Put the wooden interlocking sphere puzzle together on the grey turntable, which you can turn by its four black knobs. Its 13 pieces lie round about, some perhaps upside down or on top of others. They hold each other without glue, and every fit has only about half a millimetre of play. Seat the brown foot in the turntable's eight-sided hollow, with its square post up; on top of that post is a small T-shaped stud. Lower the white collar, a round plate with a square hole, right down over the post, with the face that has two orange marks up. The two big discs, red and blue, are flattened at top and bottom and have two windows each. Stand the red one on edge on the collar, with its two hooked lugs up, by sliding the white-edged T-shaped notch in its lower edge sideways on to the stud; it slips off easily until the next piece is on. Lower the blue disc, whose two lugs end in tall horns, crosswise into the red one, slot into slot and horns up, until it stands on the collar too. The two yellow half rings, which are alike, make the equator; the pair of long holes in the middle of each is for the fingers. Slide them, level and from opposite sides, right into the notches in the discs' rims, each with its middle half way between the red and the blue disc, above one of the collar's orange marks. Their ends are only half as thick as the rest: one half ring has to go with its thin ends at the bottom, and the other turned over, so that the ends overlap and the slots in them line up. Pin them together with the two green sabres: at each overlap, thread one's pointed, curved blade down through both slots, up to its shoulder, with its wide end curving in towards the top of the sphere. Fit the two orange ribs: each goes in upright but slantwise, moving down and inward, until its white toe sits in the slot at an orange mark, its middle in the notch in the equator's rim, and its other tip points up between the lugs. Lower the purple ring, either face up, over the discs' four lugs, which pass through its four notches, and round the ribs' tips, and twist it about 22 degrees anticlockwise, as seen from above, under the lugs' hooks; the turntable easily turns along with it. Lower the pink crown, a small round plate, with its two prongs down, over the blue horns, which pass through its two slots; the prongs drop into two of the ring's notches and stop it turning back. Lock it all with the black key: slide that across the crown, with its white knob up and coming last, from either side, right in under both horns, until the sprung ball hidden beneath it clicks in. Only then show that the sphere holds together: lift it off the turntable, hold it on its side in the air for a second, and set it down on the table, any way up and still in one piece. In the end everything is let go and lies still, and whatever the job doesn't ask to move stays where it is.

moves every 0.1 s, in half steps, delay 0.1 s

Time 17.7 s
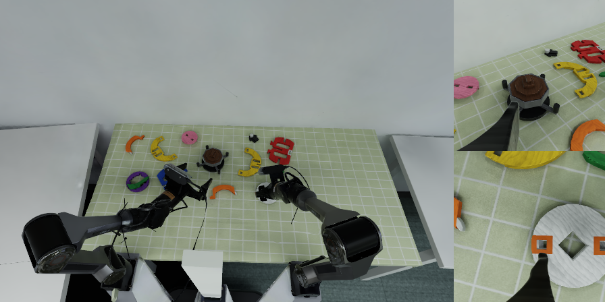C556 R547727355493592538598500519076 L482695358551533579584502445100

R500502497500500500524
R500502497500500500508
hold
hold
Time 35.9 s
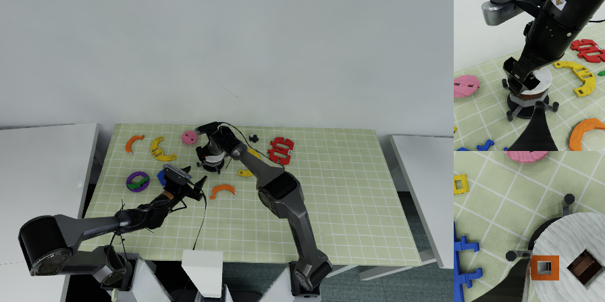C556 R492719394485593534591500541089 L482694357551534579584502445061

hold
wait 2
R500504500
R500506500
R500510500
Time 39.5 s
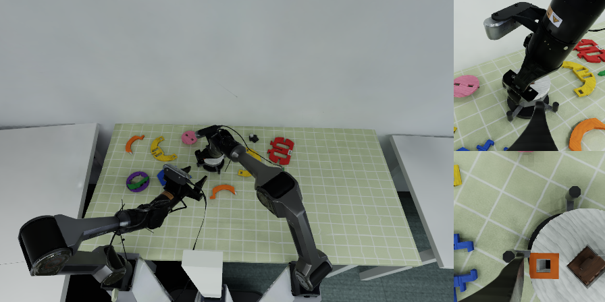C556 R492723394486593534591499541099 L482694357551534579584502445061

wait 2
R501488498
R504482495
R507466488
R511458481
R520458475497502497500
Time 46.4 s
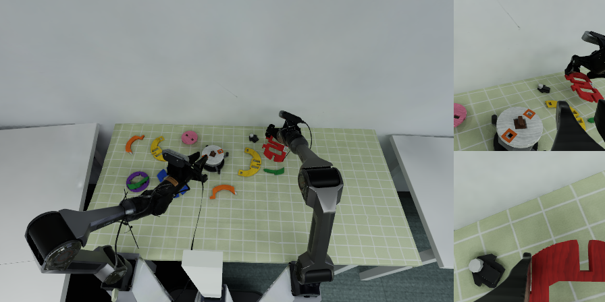C556 R559718418502578562591525466087 L487680369555517582584481448025

R360396462546504564490 L505484519502498488500
R360400459543502567490 L500492513502498494500
R358406458539498572490 L498498509
R358406455538496573490 L499500507
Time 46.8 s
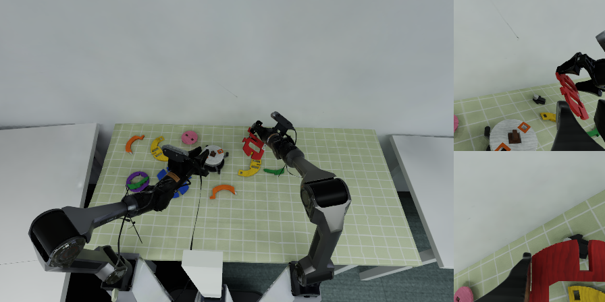C556 R533702411476555580572566477087 L488678371555515582583478449025

R365410456532494574490 L499500507
R372412457531492570490 L499500507
R397422464523494566490 L498500506
R416432469520496561490 L499500504
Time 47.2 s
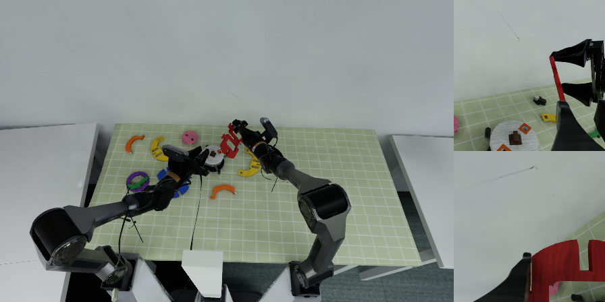C556 R514692405458532585548587490087 L487678371555514583583478449025

R444446477513498547490
R462458484509500536490
R481476489505500522490
R491488492503500513490
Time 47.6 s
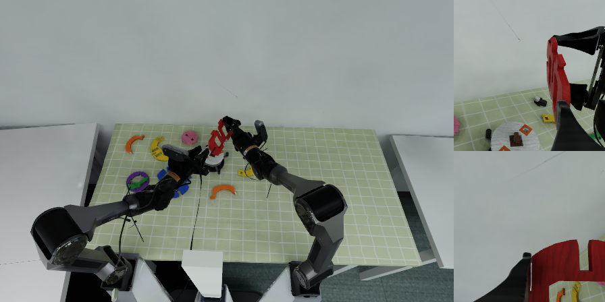C556 R507684403452517586529596498087 L487678372555514583583478449025

R497496495499502507490
R498500496
R499500494
R499500494
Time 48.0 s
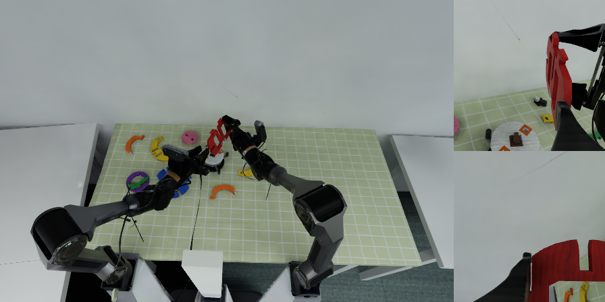C556 R506684403452516586527596497087 L487678372555514583583478449025

hold
R500496497
R500494500
R500494500
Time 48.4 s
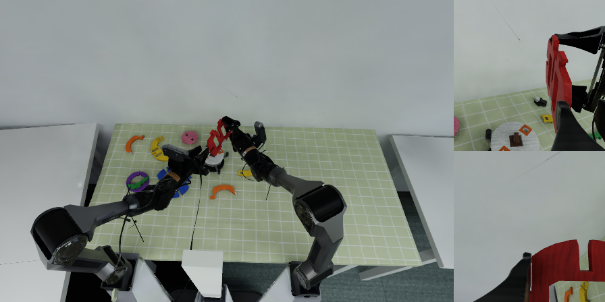C556 R506685402452516586527596496087 L487678372555514583583478449025

R500496500
hold
R500496500
hold
L507504514498502499500
L512506526
L515508528500504497500
L515506526
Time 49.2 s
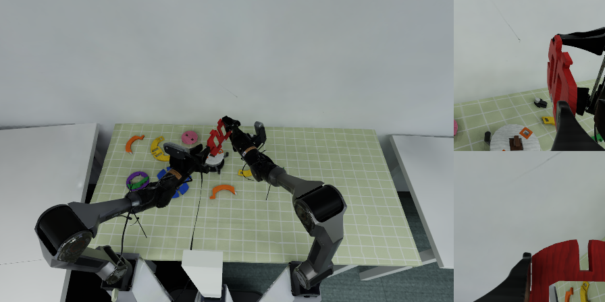C556 R506685402452516586526596497087 L489679375555514582582477448025

L513504521
L512502517
L508500512
L508500512
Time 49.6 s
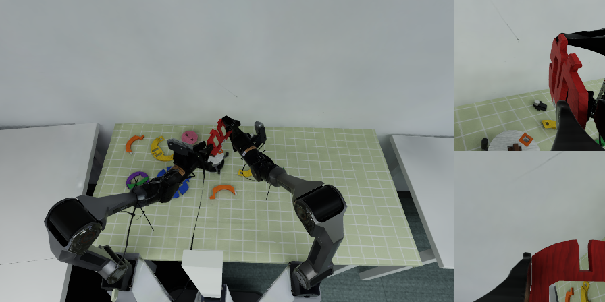C556 R506684402452516586526596497087 L491680378556514582582476448025

L508500512
L510502513
L508502512
L505502507
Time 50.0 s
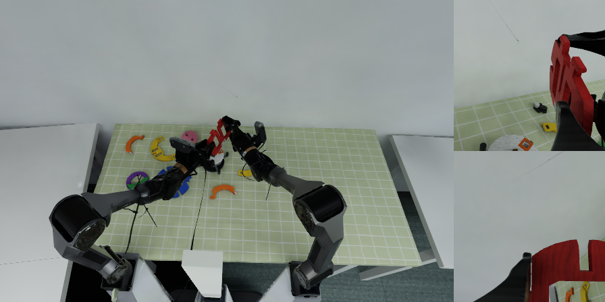C556 R506684402452516586526596497087 L492680380556513582582476448025

hold
hold
hold
hold
L500498500500500500476
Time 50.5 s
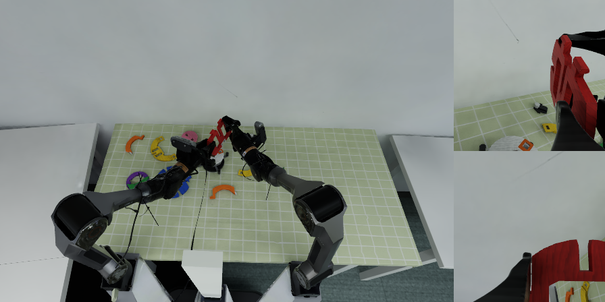C556 R506684402452516586526596497087 L493680381556513582582476448025

L500498500500500500476
L500500500500500500490
L500498500500500500493
L500498500500500500493
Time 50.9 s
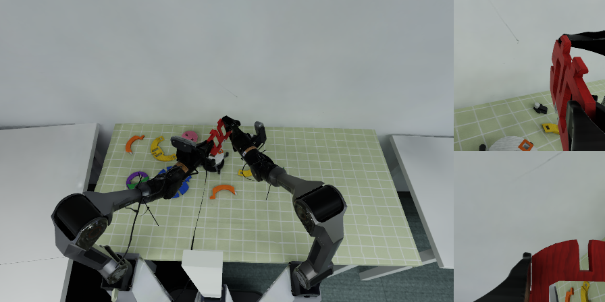C556 R506684402452516586526596497087 L493680381556513582582477447008

L500500500500500500493
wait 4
R500500500500498500514
R500500500500498500511
R500500500500500500509
hold
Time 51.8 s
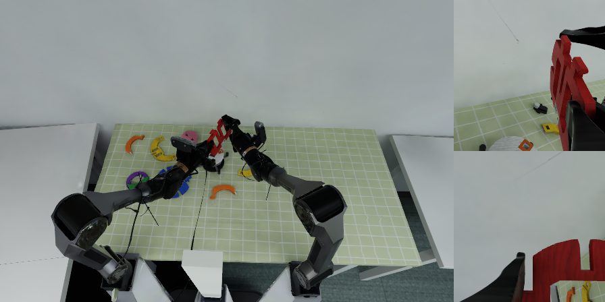C556 R506684402452516586526597497097 L493680381556513582582477447008

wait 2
R506500492
R511500486
R520498470
R523500457
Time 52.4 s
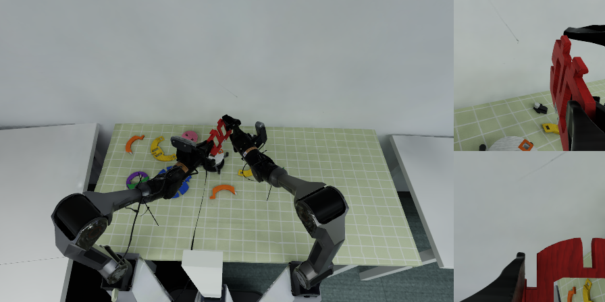C556 R508683399452515586526597497097 L493680381556513582582477447008

R528504448501500493500
R529506446501498486500
R529516443510492466500 L501508498500496503493
R530524442517488449500 L501518498502492507493
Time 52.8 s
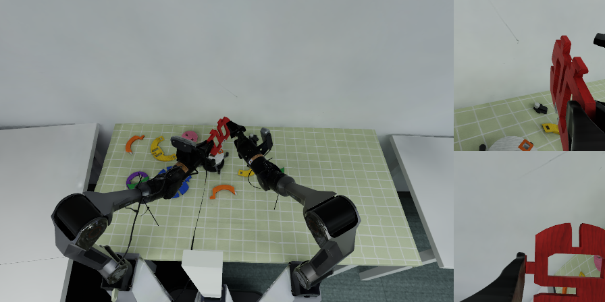C556 R512682391452516586532595500097 L493680381556514582582477448008

R528532445522484433500 L504534498503488515493
R525534451526480425500 L508546496503484521493
R523536457528478422500 L505562497501480530493
R520540460528478419500 L504572498501478537493
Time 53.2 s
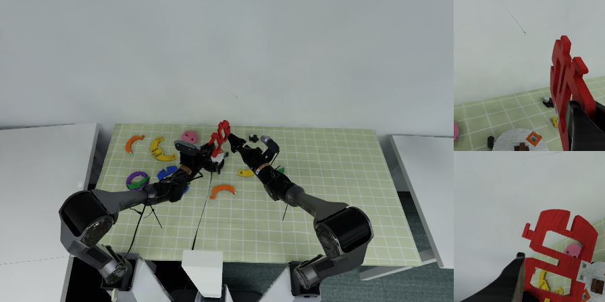C556 R516685383450521584563575519097 L494688381548519586588486454008

R519542461529476421500 L497566500502482533493
R518542463529476421500 L492558504501486524493
R518540466527476426500 L490538502501492514493
R518538466525476430500 L493526502502496507493
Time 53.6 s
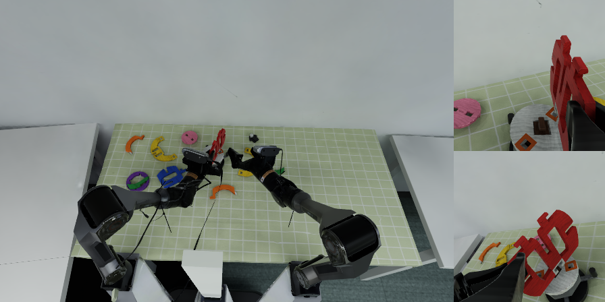C556 R518690377448527581583538541097 L493698381537526589593499462008

R517536470521480440500 L496516499
R516536472518482447500 L494514498
R515532476512488461500 L495510496
R514528480507490470500 L497510495
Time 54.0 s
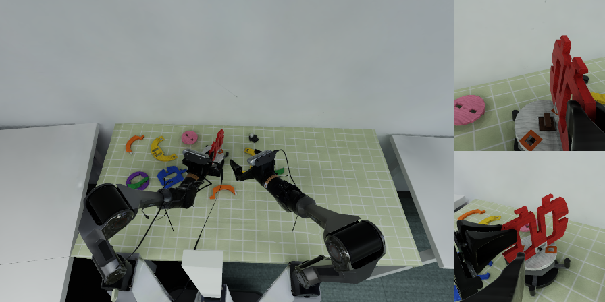C556 R520693372447532579584506554097 L493700382536525590593500463008

R511522486501496483500 L497508495
R509518492498498490500 L497508495
R507518495497500495500 L497508495
R507516495495502496500 L497508495
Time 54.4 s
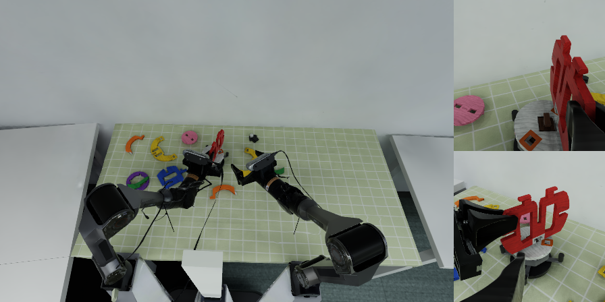C556 R520694371447533578583499556097 L493700382536525590593500463008

R507516495495502496500 L497506495
R505516497494502498500 L498504499
R505514497 L501502498
R504508498 L501500498
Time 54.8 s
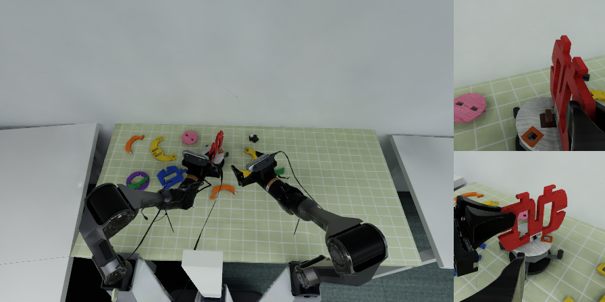C556 R521695371448534578583498556097 L492701381536525590593501463008

R503506500
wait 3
L498502499
L496504499
L494506501
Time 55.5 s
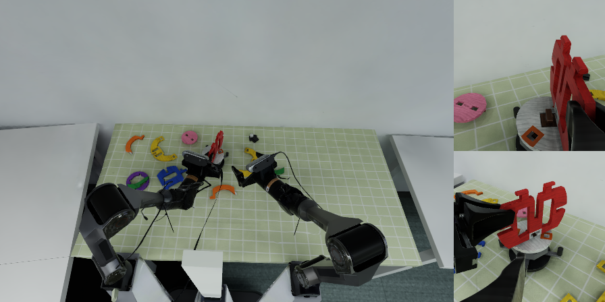C556 R521696370448535578583499556097 L492701381536526590593501463008

L494506501
L495504503
L496502502
L497502503
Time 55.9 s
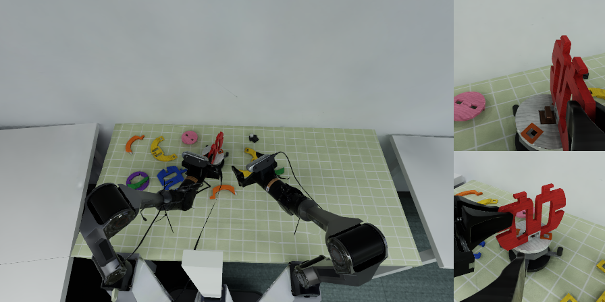C556 R521696371448535578583499556097 L492702381537525590593501462008

L496502505
L496502505
L497500503
hold
hold
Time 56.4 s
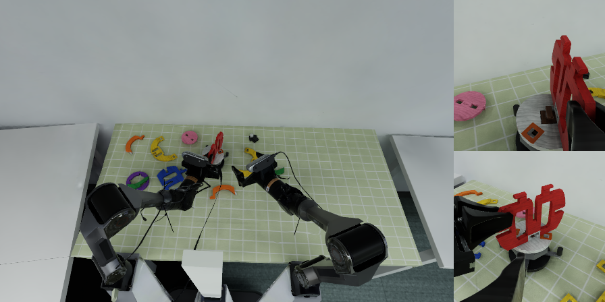C556 R521696371448535578583499556097 L492702381536525590593501462008

hold
L496500502502498501493
L495498503
L496500502
L496500502
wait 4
L496502502
L493502502
L492502504
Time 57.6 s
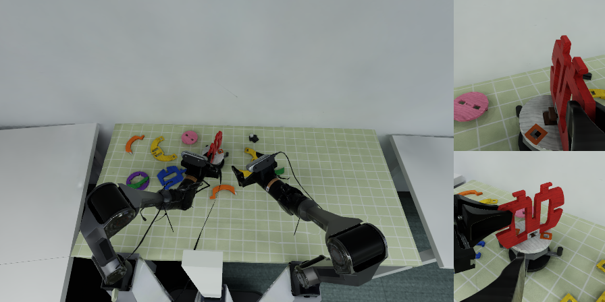C556 R521696371448535578583499556097 L490702382535525590593501463008

L492500504
L492500504
L490500502
L493500502
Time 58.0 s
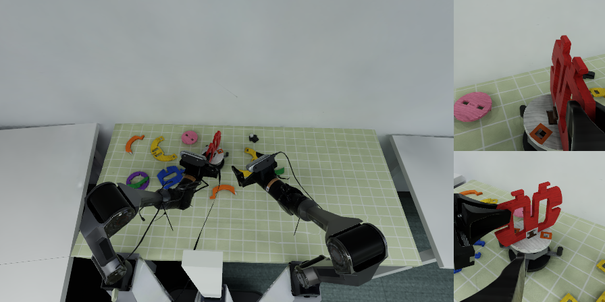C556 R521696371448535578583499555097 L490702382536525590593502463008

L493500502
L493500502
L493500502
L493500502
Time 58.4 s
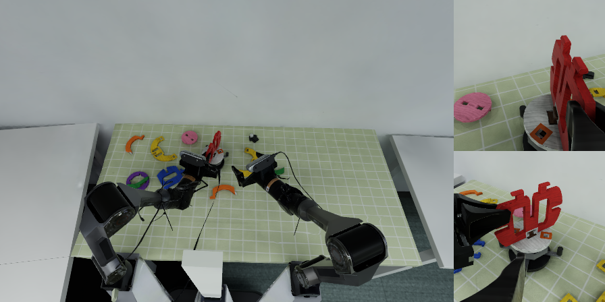C556 R521696371448535578583499555097 L490702382536525590593502462008

L493500502
L494500501
hold
hold
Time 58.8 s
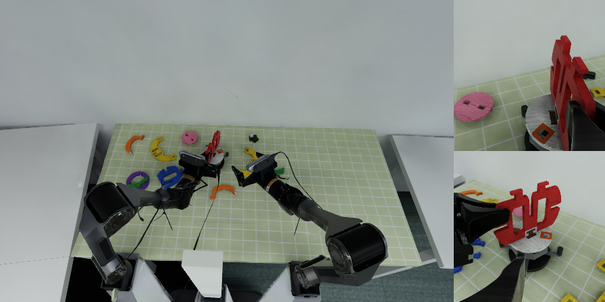C556 R521696371448535578583499555097 L489702383536525590593502463008

hold
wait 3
L504500498500500500514
L504500498500500500508
L501500498
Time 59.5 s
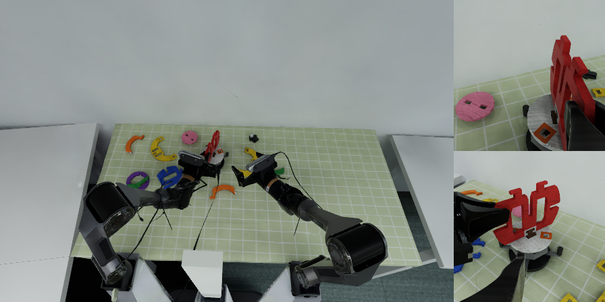C556 R521696371448535578583499555097 L488702383535525590593501464017

hold
hold
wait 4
L494496485
L490492471
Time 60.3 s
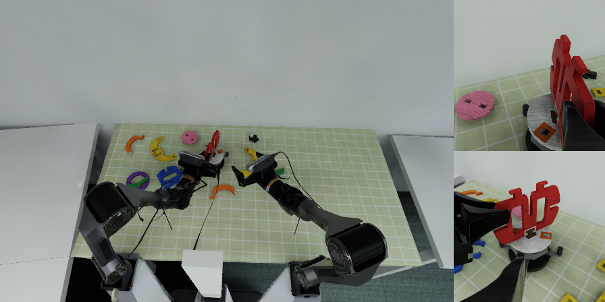C556 R521696371448535578583499555097 L488702382535525590593501463016

L488492467
L487492471
L488494477
L490494481
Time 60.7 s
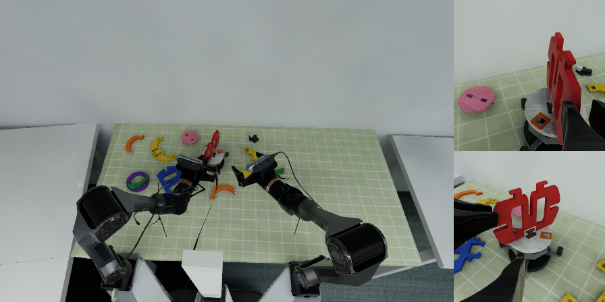C556 R521696371448535578583499555097 L487701377535525590593501463016

L491494482
L490494484
L492494485
L492496485
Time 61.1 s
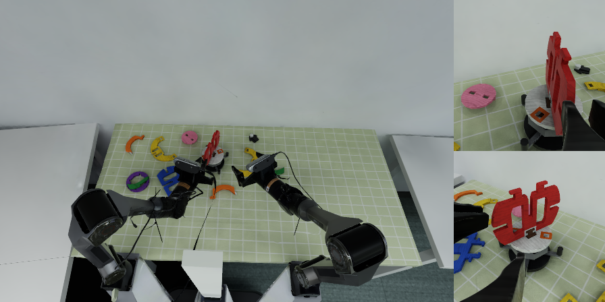C556 R521696371448535578583499555097 L486700374535525590593501463016

L493496489
L495498493
hold
hold
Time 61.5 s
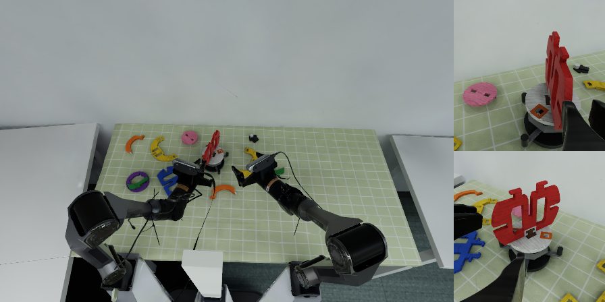C556 R521696371448535578583499555097 L485699372535525590593501463016

hold
hold
L487510500491504511529
L477520499482510519529
L459540500466518532515
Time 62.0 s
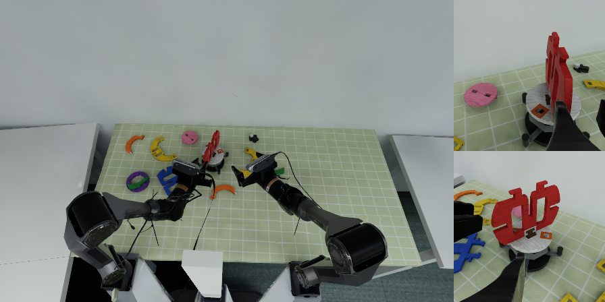C556 R521696371448535578583499555097 L483699372535528589593503462043

L446558499456522541500
L434572495448530550500
L428576493443534554500
L427572494441538552500
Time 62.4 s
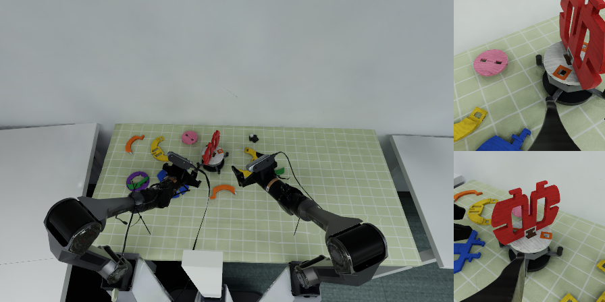C556 R521696371448535578583499555097 L473710373535559573585513449044

L424570491438540553500
L432562491440542544500
L436562489438540537500
L448552488446536531500
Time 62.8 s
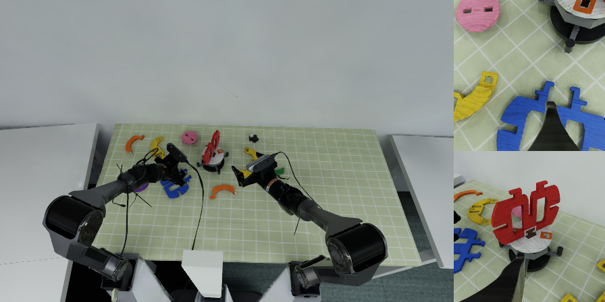C556 R521696371448535578583499555097 L461719373529586542568513428044

L456540487454532524500
L468530489465526518500
L475522490471520513500
L484514492481512507500
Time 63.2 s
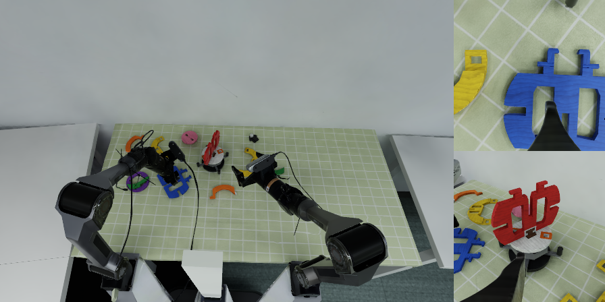C556 R521696371448535578583499555097 L456724372524595520555504417044

L489508494488506505500
L493506496492502504500
L493506496495502503500
L494506498
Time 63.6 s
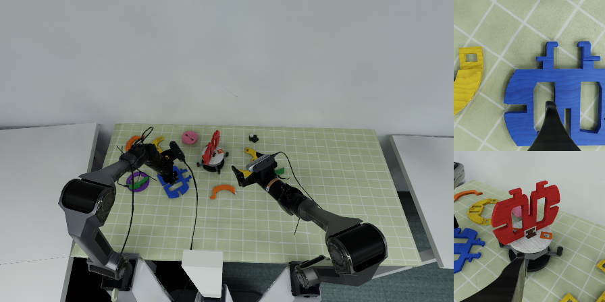C556 R521696371448535578583499555097 L455725372523596517553503415044

L494506498
L494504498
L496502499
hold
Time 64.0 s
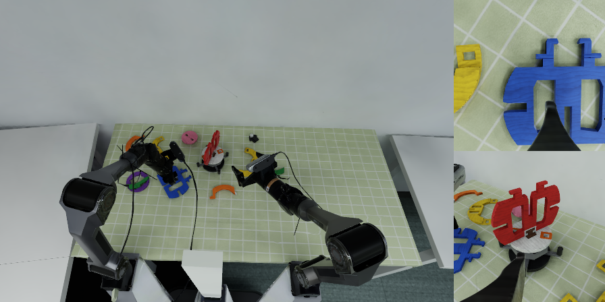C556 R521696371448535578583499555097 L455725371522596515553502415044

hold
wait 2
L504518501
L509538502498500499500
L512544502
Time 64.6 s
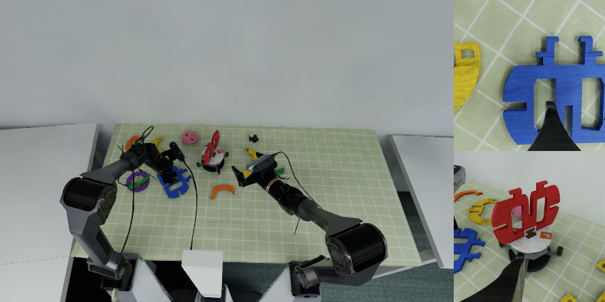C556 R521696371448535578583499555097 L455727371521597514553500415044

L513544503
L513538503
L514534501
L511524499
